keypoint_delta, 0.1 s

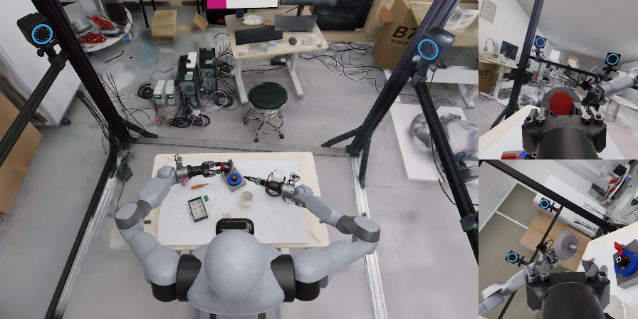R 32 1239 682, -94 3 35, 19 87 45, 79. L -76 1237 743, 99 0 16, 15 -31 -94, 46. Camera 1459, 0 84 54, 100 0 0

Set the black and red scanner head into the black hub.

R512497498482548460516537502 L513486524489572517504540432
